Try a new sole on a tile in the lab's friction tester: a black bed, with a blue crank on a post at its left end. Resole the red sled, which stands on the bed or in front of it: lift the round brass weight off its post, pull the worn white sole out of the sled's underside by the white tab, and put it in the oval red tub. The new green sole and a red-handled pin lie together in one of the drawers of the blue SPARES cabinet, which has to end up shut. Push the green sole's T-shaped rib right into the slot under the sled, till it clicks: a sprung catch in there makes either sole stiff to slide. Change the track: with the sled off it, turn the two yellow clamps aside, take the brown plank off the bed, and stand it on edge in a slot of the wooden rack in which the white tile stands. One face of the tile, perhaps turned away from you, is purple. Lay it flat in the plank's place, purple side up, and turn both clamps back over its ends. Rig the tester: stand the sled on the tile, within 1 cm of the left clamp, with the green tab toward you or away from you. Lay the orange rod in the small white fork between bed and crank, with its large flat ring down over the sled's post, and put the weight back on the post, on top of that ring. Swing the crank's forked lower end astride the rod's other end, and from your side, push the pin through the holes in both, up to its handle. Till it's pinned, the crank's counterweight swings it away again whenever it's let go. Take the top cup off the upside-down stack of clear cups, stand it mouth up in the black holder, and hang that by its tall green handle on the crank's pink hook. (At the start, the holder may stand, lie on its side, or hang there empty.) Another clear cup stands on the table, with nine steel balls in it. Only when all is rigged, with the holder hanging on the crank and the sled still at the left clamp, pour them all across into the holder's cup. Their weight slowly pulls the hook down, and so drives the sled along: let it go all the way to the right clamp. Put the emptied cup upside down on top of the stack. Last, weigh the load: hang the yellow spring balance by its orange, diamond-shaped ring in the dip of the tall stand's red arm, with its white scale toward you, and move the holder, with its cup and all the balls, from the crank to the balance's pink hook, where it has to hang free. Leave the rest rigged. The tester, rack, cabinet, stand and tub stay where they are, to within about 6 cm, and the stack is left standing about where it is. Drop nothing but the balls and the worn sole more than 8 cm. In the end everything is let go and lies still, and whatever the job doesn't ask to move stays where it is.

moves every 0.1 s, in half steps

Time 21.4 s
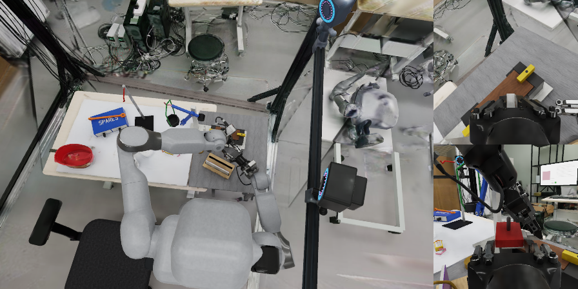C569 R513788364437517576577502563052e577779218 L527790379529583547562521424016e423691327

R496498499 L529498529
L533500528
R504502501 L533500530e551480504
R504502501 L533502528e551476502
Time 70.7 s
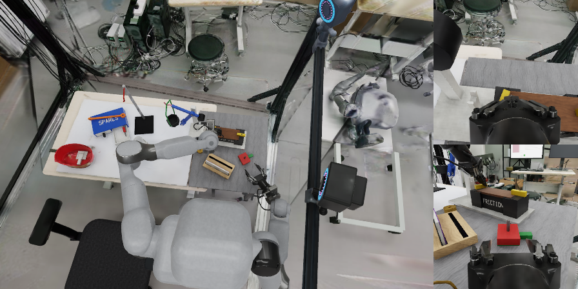C569 R553809337458536583589499545066e566772187 L506800395513579560599490493000e411722321

L496496522
L497496512
L495496505
L495496505
L496496505
L496496505
L496496505
L495498505
L495498505
L497498503
L497498503
L497498503
L496498505
L495498505
L492498506
L495498505
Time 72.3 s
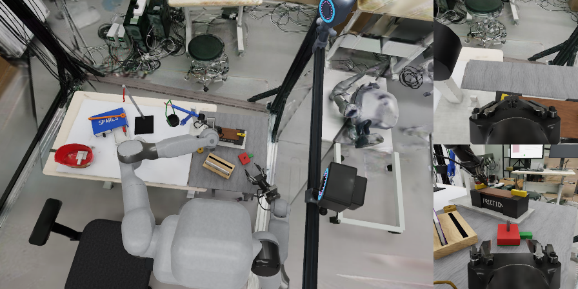C569 R553809337458536583589499545066e566772187 L506800396512579560599490493000e412722322

L495498505
L495500503
L495500503
L495500503
L495500503
L495500503
L495500503
L497500503
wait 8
L525498484504512501500
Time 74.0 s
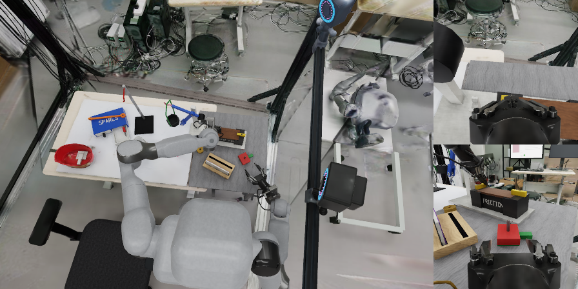C569 R553809337458536583589499545066e566772187 L505800397512579561599491493000e412721322

L551498469508526502500
L590500439512546503500
L613500424515556506500
L622500416515560506500
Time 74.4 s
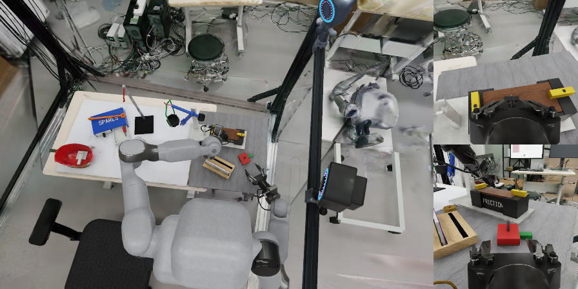C569 R553809337458536583589499545066e566772187 L522799387528573562592497462000e414720323

L621500420513558504500
L596504448508544502500
L579508473502534501500
L542504506502520501500
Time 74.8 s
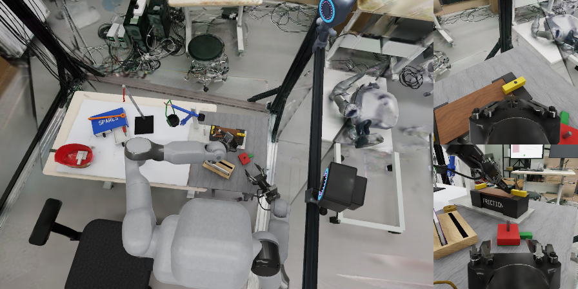C569 R553809337458536583589499545066e566772187 L539800379544571555578500438000e419719325

L513500520500510500500
L504500522500514500500
L506498523500520500500
L504498528500522500500
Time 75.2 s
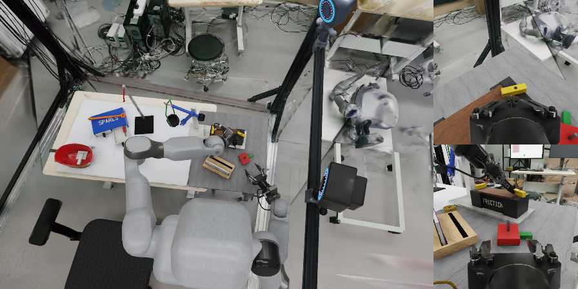C569 R553809337458536583589499545066e566772187 L541800382551571548569500428000e420716325

L508496529502522501500
L512496522502520501500
L519498514500518500500
L518498503500510500500e517480507
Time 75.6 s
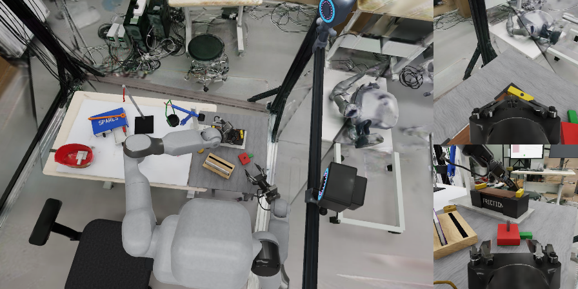C569 R553809337458536583589499545066e566772187 L543800387556571542559501420000e420713326

L511498499e511486505
L508498494
L509500492
L509500492
L509500492
L509498492
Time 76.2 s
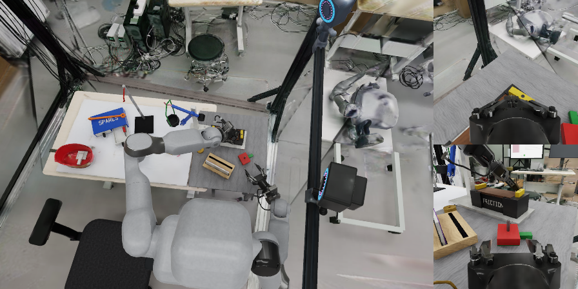C569 R553809337458536583589499545066e566772187 L543800387556571542559501419000e421711326

L506498493
L505500495
L505500495
L505500495
L504500495
L504500495
L503500497
L503500497
L503500497
L504500495
L504500495
L503500497
L503500497
L503500497
L503500497
L503500497
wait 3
L499476498499504502540
L494452498499506504540
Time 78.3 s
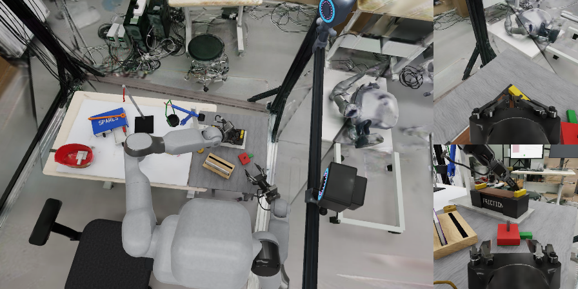C569 R553809337458536583589499545066e566772187 L542798387555572541558502419015e422709327

L479452500496524513540
L471468492493540525540
L439490518496542534540e540394507
L437496524496542536538e561396505
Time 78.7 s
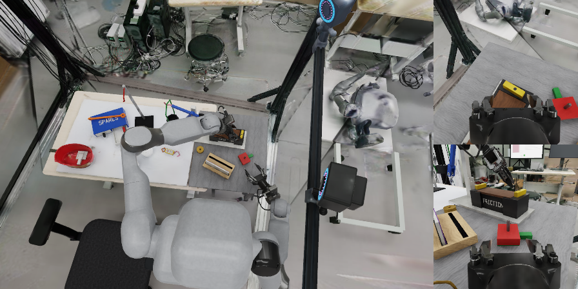C569 R553809337458536583589499545066e566772187 L538794382552583519531503405072e426694328

L432498528499544539523
L434498527497542539510
L439500524496540534500
L443498525497540532500
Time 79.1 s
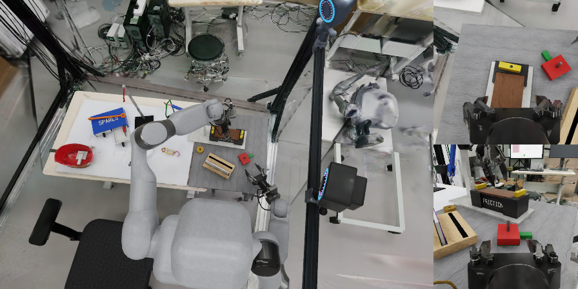C569 R553809337458536583589499545066e566772187 L527795382533594500496501400087e440684328

L451498526499530527500
L466496524501520519500
L480498517504508509500
L489498516
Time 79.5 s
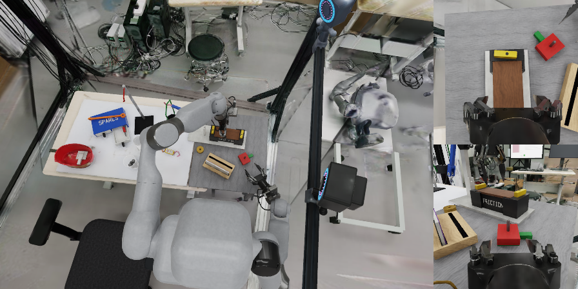C569 R553809337458536583589499545066e566772187 L522795383522597496483500401087e449683327

L493498510
L491498508
L493498509
L493498509
L493498509
L493498509
L493498509
L493498509
L494500507
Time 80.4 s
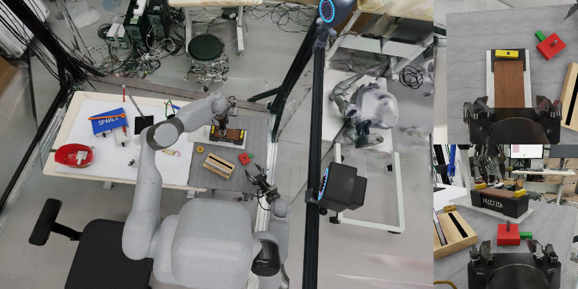C569 R553809337458536583589499545066e566772187 L521795384522597497484500401087e449682327

L495500505
L497500503
hold
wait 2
L504520501
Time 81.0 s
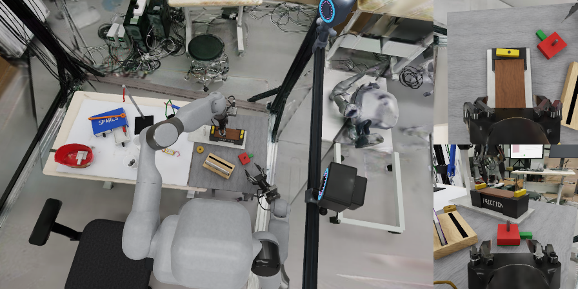C569 R553809337458536583589499545066e566772187 L521795385522598497484501401087e449683327

L509542498
L512554495
L513554491498502499500e504552507
L509530498e496538505
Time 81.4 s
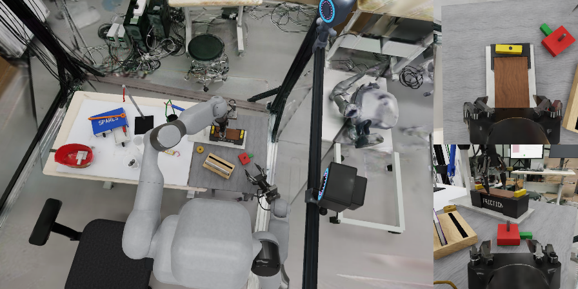C569 R553809337458536583589499545066e566772187 L522804384521598497483501401087e450689328

L510512495
hold
hold
hold
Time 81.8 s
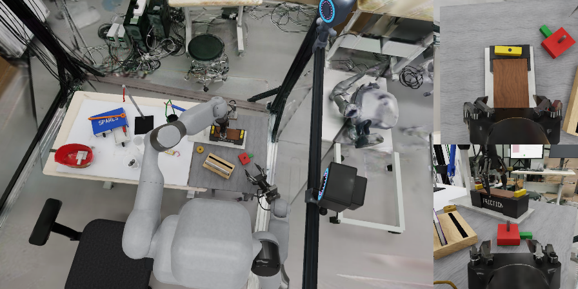C569 R553809337458536583589499545066e566772187 L523804384522598497483501401087e450691329

R500500500500500500466 L500500500498500499460
R500500500500500500466 L500500500498500499460
R500500500500500500475 L500500500501500498460
R500500500500500500493 L502502501502500499460
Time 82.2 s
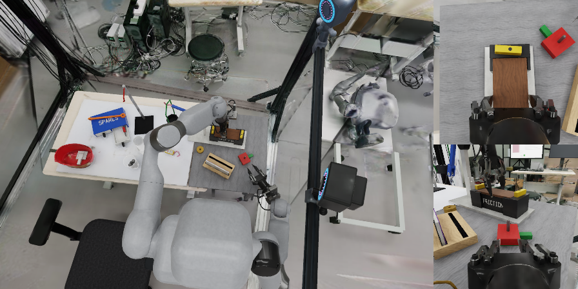C569 R553809337458536583589499545033e566772187 L522804384522597496484500401067e450691329

L502500499500502500460
L502500499500502500460
hold
hold
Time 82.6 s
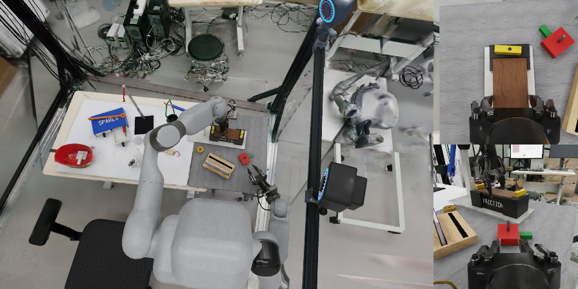C569 R553809337458536583589499545033e566771187 L522804384522597496484500401067e449691329

R492490500507496490500 L502486501
R485480500514494479500 L502472501
R473464499524490467500 L496446491501504498490
R466456496532488461500e517478476 L489430480499508496490
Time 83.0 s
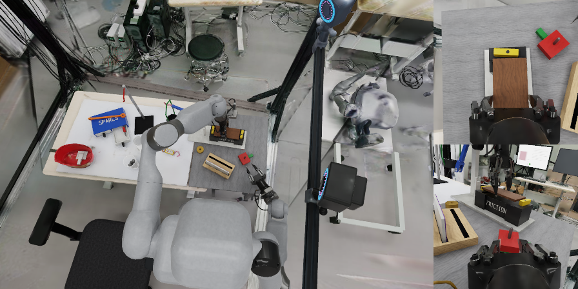C569 R550804338460532586585477548033e566770184 L522798383523597496482500402067e445687328

R459450497535486458500e521476477 L466440444499526489490e407452492
R457454496532484455500 L446458412501544484490e371460486
R453454497532484453500 L438470391498548479490
R451456498534486454500 L444470390497546480490
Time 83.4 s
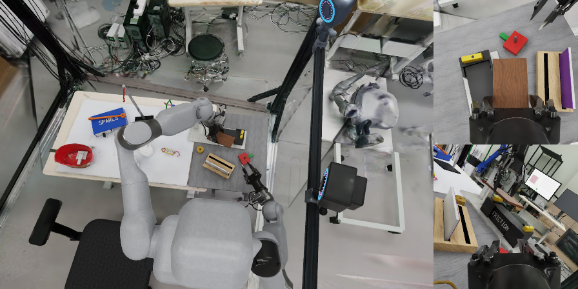C569 R542795337461524589565439545033e569766181 L511790368532594489455504411067e425679325

R445462497532486453500 L454478414498536485490
R444466499530488452500 L465484434499526489490
R440468499530488452500 L481492463499514496490
R438470499530486452500 L495496488
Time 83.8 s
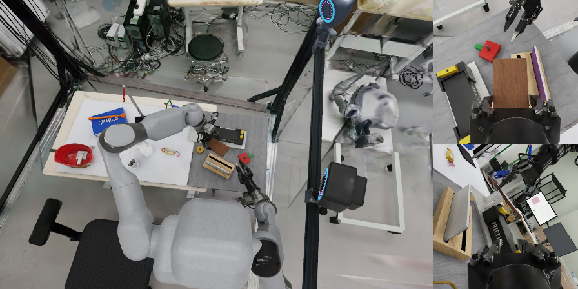C569 R532789337460518590533411532033e569766180 L505787357536592483443507418067e414676322

R436474498530486452500 L501498498
R435476500531488451500 L501498498
R436478498528490454500
R438476499525490455500
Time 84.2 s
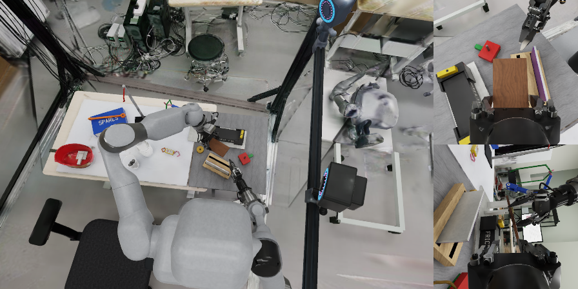C569 R520785337459514590497401514033e570766181 L505787357536592483442507419067e414676322

R450480500520492466500e518504516
R463484500515492477500e519502514
R482494499508496488500
R494496500
